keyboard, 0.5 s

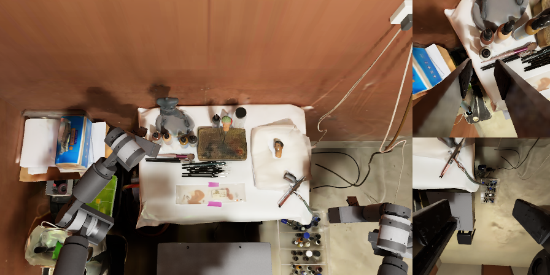R 438 1127 72, -4 100 3, 100 3 3, 86. L -220 1185 324, 8 98 20, 92 0 -39, 31. Camera 1322, 0 96 28, 100 0 0

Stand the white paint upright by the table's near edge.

L> d4 f11 w6 i1 e2 x2
